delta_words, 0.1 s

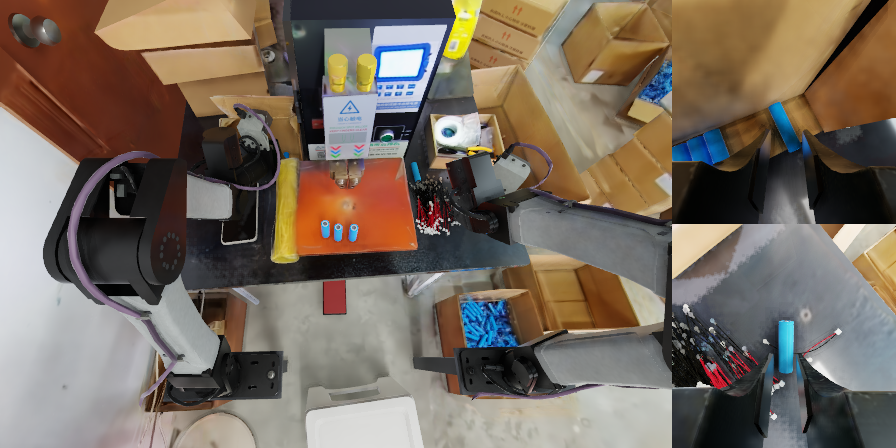R 305 619 298, 43 71 55, 79 -1 -61, 22. L -124 618 427, 43 43 79, 90 -22 -37, 31. Camera 642, 1 92 40, 100 -1 0

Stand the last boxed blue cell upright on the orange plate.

R right 0 tipaway 0 open 1 L left 3 down 1 away 2 tipnear 1 ccw 1
